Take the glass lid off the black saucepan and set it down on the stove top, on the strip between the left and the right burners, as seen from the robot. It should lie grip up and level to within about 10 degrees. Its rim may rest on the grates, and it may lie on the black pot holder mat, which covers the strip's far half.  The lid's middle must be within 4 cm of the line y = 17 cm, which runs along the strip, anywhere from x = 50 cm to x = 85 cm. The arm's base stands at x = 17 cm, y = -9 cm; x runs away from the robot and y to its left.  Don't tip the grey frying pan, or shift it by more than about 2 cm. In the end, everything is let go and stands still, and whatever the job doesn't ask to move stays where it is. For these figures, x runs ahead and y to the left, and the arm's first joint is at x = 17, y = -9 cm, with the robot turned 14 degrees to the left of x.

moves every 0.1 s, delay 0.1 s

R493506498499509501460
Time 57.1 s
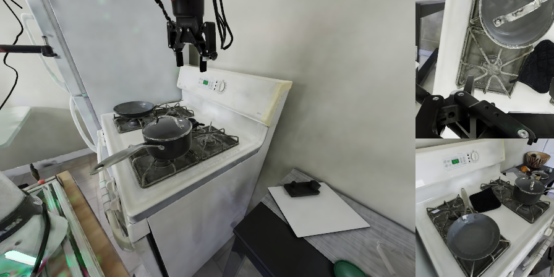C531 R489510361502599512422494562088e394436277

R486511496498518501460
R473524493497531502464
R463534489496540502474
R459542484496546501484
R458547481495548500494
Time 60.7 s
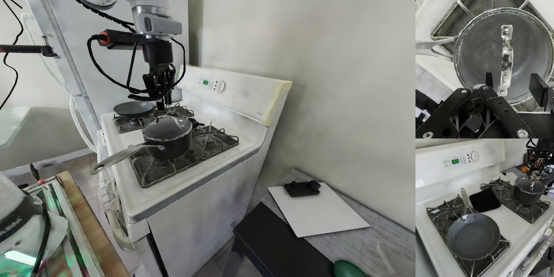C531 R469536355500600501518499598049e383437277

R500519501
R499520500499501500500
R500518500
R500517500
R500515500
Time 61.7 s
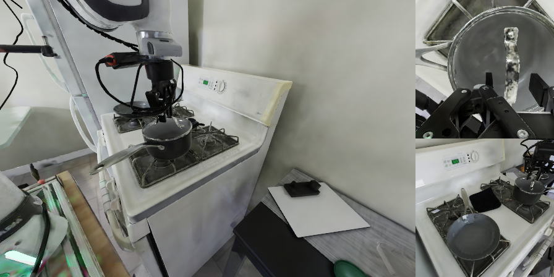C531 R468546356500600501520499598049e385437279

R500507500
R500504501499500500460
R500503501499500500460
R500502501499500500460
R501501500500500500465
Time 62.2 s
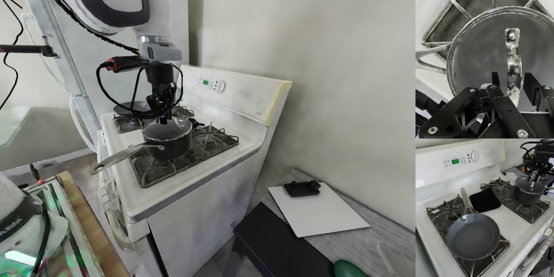C531 R468548356500600500520500598025e386437280

R501501500500500500475
R501501500500499500485
R501501500500499500485
R501501500500499500485
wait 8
R501491500
R500481500
R494469505
R487457511
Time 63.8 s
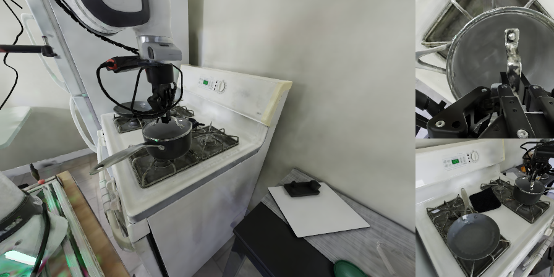C531 R468547356501600501520499598015e385437279

R474456518
R463460524
R456467526
R453475527499503501490
R453480527499503501490
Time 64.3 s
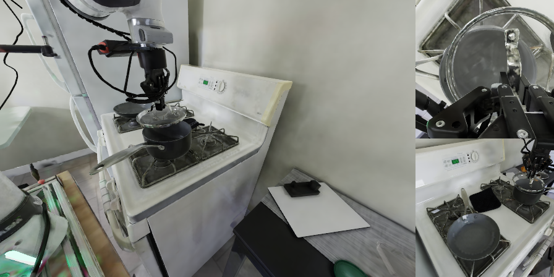C531 R459539365501600501517499599015e383437278

R454483527499503501490
R465484518499503501490
R465484518499503501490
R464484520499503501490
R458484525499503502490
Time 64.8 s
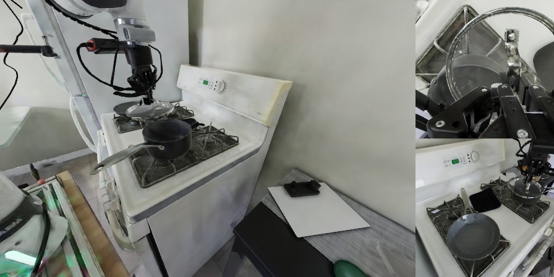C531 R447538374501600501517498599015e381438278

R465485520499503502490
R464489521498503502490
R464493523498503502490
R462496525498503502490
R463506526498503502490
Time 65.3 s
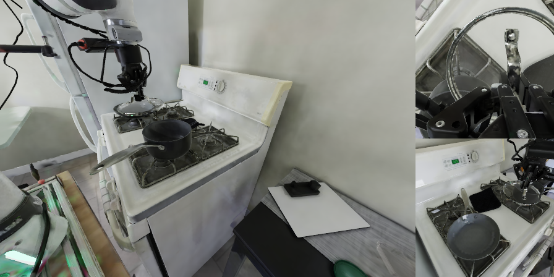C531 R435539381501600501517499599015e381437279

R466515525499503501490
R475514520500503501490
R483522515500503501490
R489529509500504501490
R492534506501504501490
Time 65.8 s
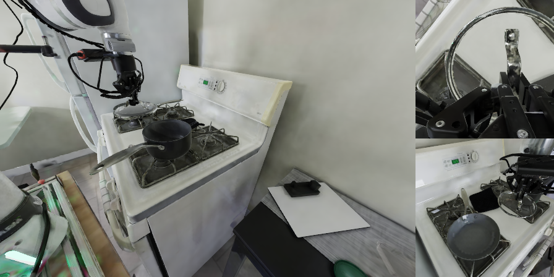C531 R427548387500600500517500599015e385437285

R494539504500503500490
R495540503
R496538502
R498535502
R500530502
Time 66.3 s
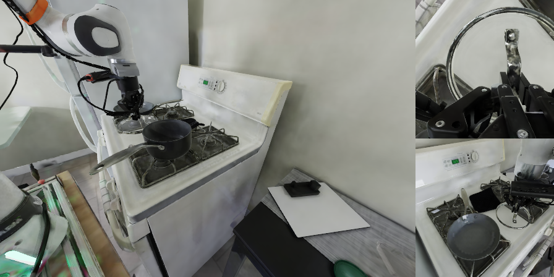C531 R425565388498600500518500598015e391436293

R502525502500502498490
R502515502500502498490
R503511502500502497490
R503508502499502497490
R502506502499502497490
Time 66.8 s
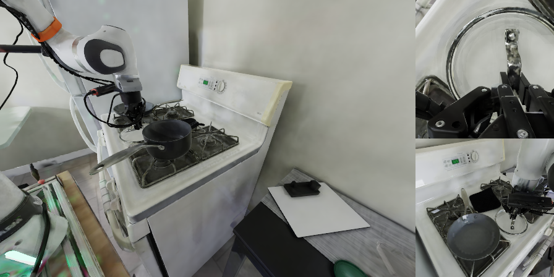C531 R425574388497600501519500598015e396437299

R502505502499502497490
R502504502499501497490
R502504502500501497490
R502504501499501497490
R501505501499502497490
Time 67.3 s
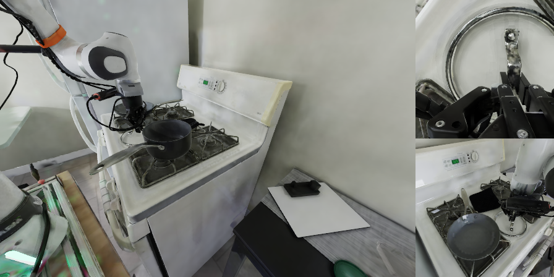C531 R425577388498600501518500598015e398437301

R501504500499502497490
R501503500
R500503499
R500503499
R500503499
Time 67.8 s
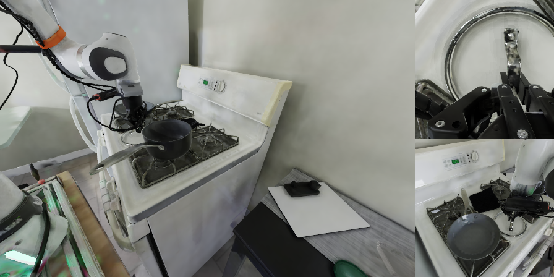C531 R425578389499600501519499598015e399437302

R500503499
R500503499
R500503499
R500503499
R500503498
R500503498
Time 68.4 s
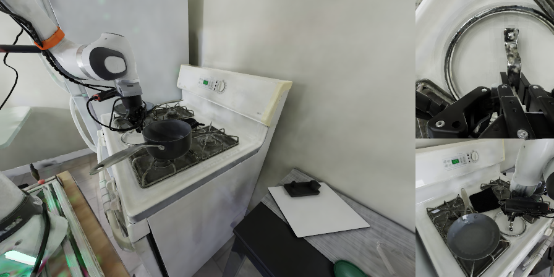C531 R426578389501600501520499598015e399437302

R500503498
R500503498499500501521
R500503498499500501521
R500503498499500501520
R500501500500500500511
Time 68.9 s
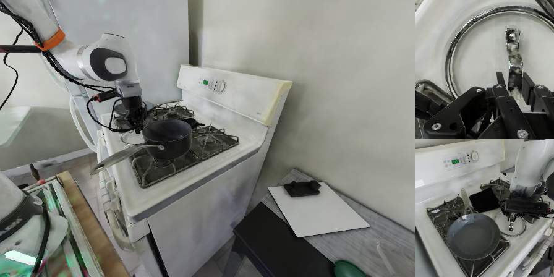C531 R425579388500600500520500598034e399437302

R501497501
R501495501
R501495500
R501495500
R501495500
R501495500
R501495500
R501495500
R501483500500500499526
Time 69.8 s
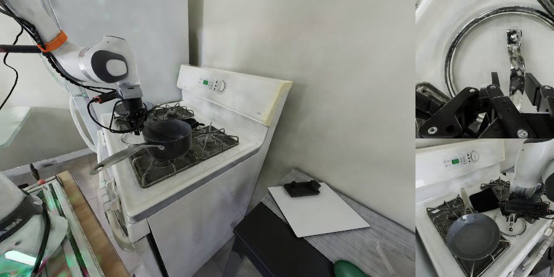C531 R425580388499600500520500598036e399437302

R501470500500500499526
R500450499500500500540
R498435497499500501540
R495432497499499502531
R493435496500499502521
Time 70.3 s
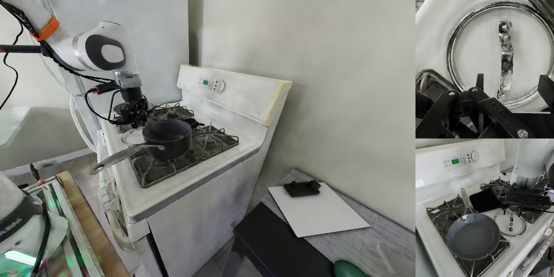C531 R428566389503600500521499598076e393436296

R491456496500499503512
R490475496500498504500
R490489496499498505500
R490496497499498506500
R490498497499498506500
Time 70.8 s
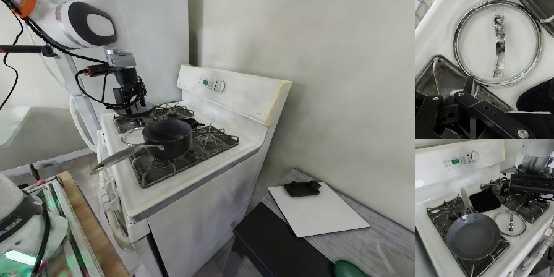C531 R428555389505600501521498598088e387436288

R490498498499498506500
R490498498499498506500
R490498498499498506500
R490498498499498506500
R490498498499498506500
R490498498499498506500
R492497500500499505500
R495497501
R497497501
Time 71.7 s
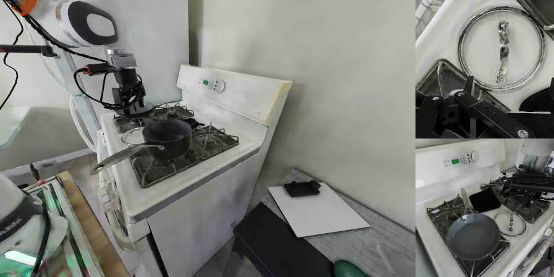C531 R426555388500600500520500598088e387436288

R498498501
R498498501
R498498501
R499498501
R499499500
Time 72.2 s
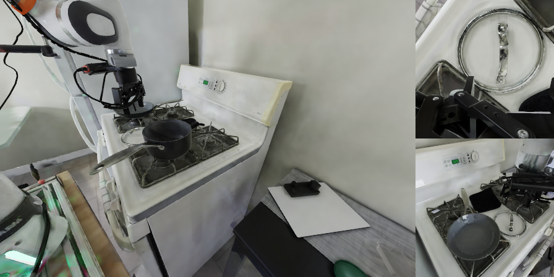C531 R426555388500600500520500598088e387436288

hold
hold
hold
hold
hold
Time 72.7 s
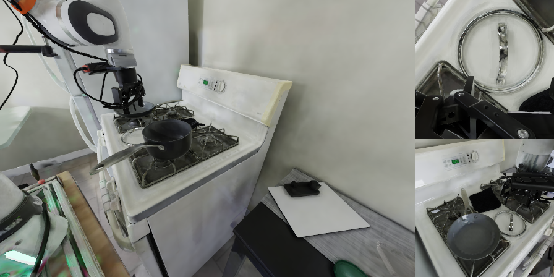C531 R426555388500600500520500598088e387436288

hold
hold
hold
hold
hold
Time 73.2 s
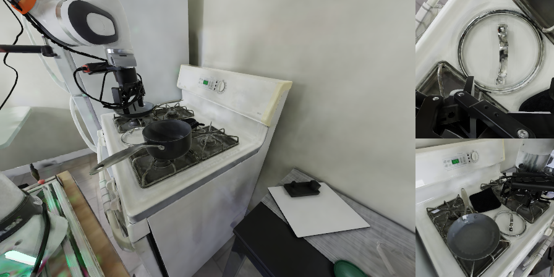C531 R425555388500600500520500598088e387436288

done
